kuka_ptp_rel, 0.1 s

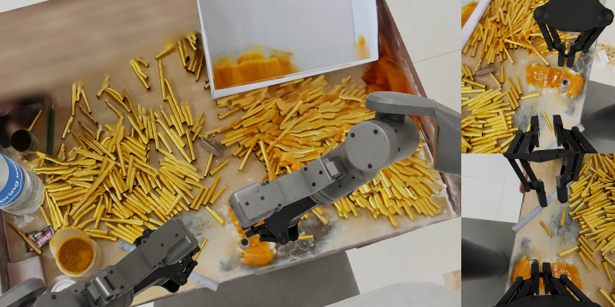R joints 39 50 -77 -114 22 29 41, 231 5 106, -14 66 -74, 98 18 -3, 5. L joints -77 76 128 -133 -49 13 0, 234 96 114, 24 -66 -71, -94 -35 0, 18. Camera 152 57 993, 21 -6 -98, -28 -96 0

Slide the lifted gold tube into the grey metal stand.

R: PTP_REL {A1 0.45, A2 -0.64, A3 -0.36, A4 -1.75, A5 -0.66, A6 5.15, A7 -1.02}
R: GRIP(0.0)
L: PTP_REL {A1 0.07, A2 -0.15, A3 -0.08, A4 0.05, A5 -0.03, A6 0.02, A7 0.02}
L: GRIP(18.1)
